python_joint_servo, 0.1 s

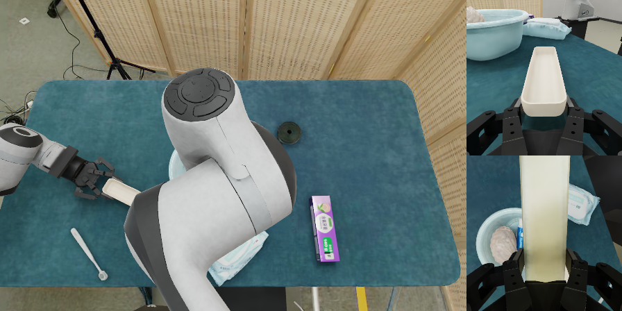R joints 26 -13 9 -130 2 117 101, 389 29 308, 0 0 -100, -93 38 0, 50. L joints 37 50 -5 -96 -29 86 114, 432 370 30, -34 -86 -38, -93 36 1, 45. Camera 240 -12 856, 36 2 -93, 6 -100 0
right.servo_j([0.460, -0.219, 0.150, -2.267, 0.037, 2.048, 1.764])
right.gripper.move(0.050)
left.servo_j([0.652, 0.879, -0.081, -1.683, -0.514, 1.493, 1.988])
left.gripper.move(0.045)

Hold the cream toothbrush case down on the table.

right.gripper.move(0.011)
left.servo_j([0.644, 0.874, -0.077, -1.705, -0.503, 1.535, 2.006])
left.gripper.move(0.072)
